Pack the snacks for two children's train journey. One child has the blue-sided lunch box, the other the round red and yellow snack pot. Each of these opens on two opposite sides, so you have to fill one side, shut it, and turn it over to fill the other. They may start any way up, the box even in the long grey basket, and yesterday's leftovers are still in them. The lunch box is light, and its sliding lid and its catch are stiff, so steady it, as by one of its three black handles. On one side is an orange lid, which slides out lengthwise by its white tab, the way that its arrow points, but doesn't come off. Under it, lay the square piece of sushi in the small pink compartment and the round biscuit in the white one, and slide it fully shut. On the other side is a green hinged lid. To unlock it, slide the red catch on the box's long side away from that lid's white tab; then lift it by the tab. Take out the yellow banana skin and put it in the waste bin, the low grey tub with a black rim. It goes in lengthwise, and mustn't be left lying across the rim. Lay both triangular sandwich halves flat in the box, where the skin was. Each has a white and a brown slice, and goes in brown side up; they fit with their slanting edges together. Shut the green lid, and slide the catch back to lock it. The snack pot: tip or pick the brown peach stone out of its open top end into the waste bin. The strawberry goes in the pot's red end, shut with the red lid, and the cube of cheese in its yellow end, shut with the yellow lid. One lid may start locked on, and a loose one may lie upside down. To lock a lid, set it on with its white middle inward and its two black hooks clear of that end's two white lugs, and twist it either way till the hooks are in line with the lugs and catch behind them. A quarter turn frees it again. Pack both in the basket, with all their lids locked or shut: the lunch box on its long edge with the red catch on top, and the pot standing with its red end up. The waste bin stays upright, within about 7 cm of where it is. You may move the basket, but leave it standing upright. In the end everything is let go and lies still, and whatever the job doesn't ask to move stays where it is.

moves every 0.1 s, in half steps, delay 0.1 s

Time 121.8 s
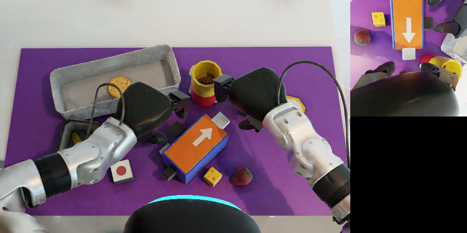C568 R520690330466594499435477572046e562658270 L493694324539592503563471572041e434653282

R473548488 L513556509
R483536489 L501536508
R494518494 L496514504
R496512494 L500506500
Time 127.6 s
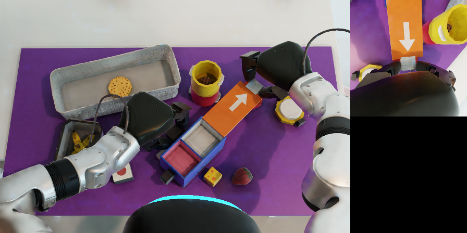C568 R534696346466594499436477573025e548649287 L493701323540592503563470571031e436656281

L500502498498500502509
L500502498498500502507
L500502498498500502505
R496498500 L500502498498500500505
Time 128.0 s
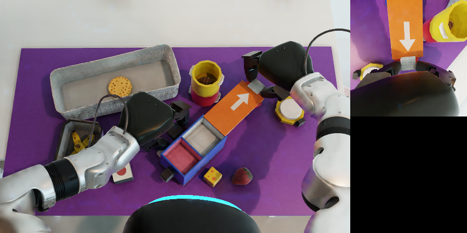C568 R535696346466594499436478574025e548649287 L493701323539592503563470572036e436656281

hold
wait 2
L494472498
L488442497
L492412499
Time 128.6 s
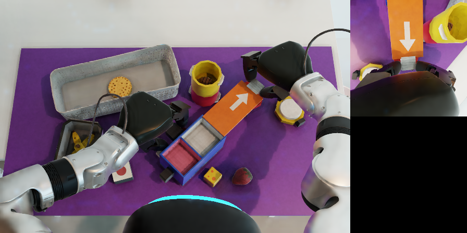C568 R533696346465594499435477572025e548649287 L492698322538593501564473572037e434653281

R508502501 L500396504
R510502501 L504426504504500496521
R510504499 L504460504504500496521
R500502496 L510482503504502496517
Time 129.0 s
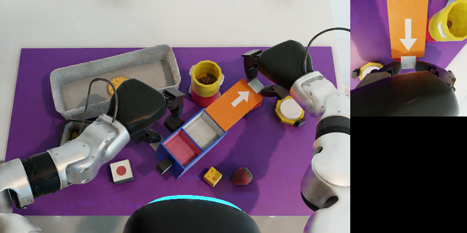C568 R538696347469595502439479576025e548649287 L489687323537593502563474573046e430648281

R476502494498492504490 L514484501504504494512
R479502493498492504490 L514486501504504494509
R486502495498494504490 L514486503506502494507
R490502497 L512488501504502496506
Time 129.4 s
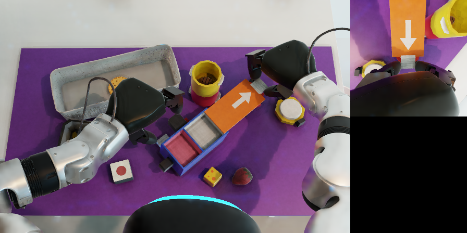C568 R536696347467594500436478574025e548649287 L490686323538593502563473573052e430647281

R496502498 L508490501504502498505
R498502500 L504494502502502498505
L502498500500500500505
L502500500500500500505
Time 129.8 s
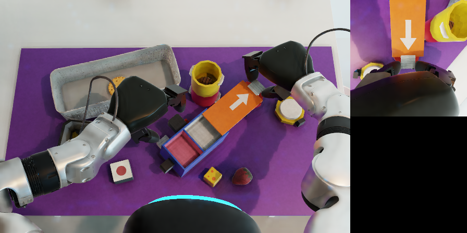C568 R535696346467594499436478573025e548649287 L491685323539592502564471572053e430647281

L500502500500500500505
L500502500500500500505
L500502500500500500505
L498502500500500500505
